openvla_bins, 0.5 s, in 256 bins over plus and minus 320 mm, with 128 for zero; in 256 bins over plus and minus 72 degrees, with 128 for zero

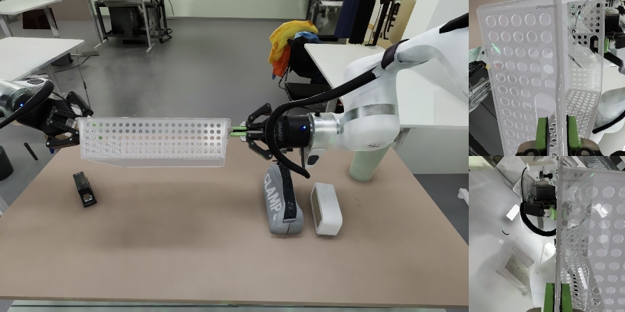R 0 -55 591, -100 0 -4, 1 99 -12, 4. L -302 -53 573, 95 32 0, 32 -94 13, 14. Camera 566, 2 -78 -62

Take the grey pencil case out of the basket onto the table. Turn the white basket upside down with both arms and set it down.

136 125 132 35 126 117 1 135 131 125 37 109 94 0
